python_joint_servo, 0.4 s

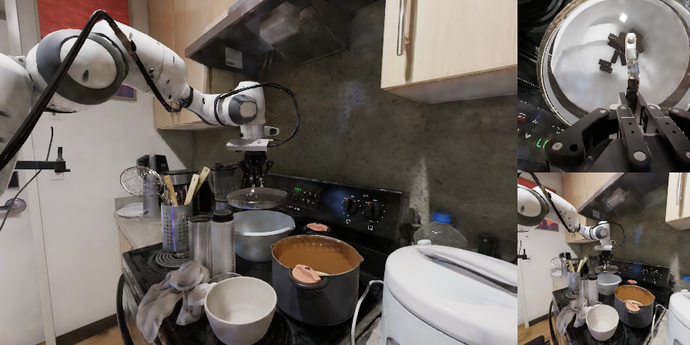R joints 17 19 -6 -84 6 115 -23, 693 173 268, 17 12 -98, -52 85 1, 13. Camera 159 -478 409, 64 76 -12, 77 -64 0
arm.servo_j([0.304, 0.338, -0.096, -1.473, 0.110, 2.001, -0.397])
arm.gripper.move(0.013)

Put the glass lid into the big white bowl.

arm.servo_j([0.312, 0.385, -0.093, -1.451, 0.108, 2.031, -0.387])
arm.gripper.move(0.000)
